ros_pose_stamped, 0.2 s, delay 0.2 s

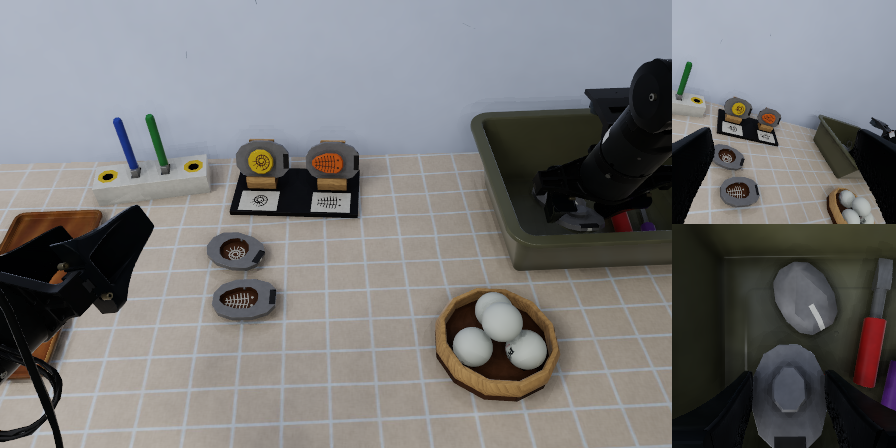R 481 -251 62, 33 3 -94, 5 -100 -1, 54. L 299 215 224, 92 -39 -7, -31 -81 50, 96. Camera 10 27 525, 70 1 -71, -1 -100 -2
right_pose: {position: {x: 0.4812, y: -0.2507, z: 0.0618}, orientation: {x: -0.985, y: -0.022, z: -0.170, w: 0.010}}
right_gripper: {position: 0.0537}
left_pose: {position: {x: 0.2994, y: 0.2151, z: 0.2240}, orientation: {x: 0.731, y: 0.043, z: 0.610, w: 0.302}}
left_gripper: {position: 0.0961}

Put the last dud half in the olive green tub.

right_pose: {position: {x: 0.4865, y: -0.2559, z: 0.0368}, orientation: {x: -0.983, y: -0.014, z: -0.182, w: 0.002}}
right_gripper: {position: 0.0376}
left_pose: {position: {x: 0.2994, y: 0.2149, z: 0.2240}, orientation: {x: 0.731, y: 0.043, z: 0.610, w: 0.303}}
left_gripper: {position: 0.0972}
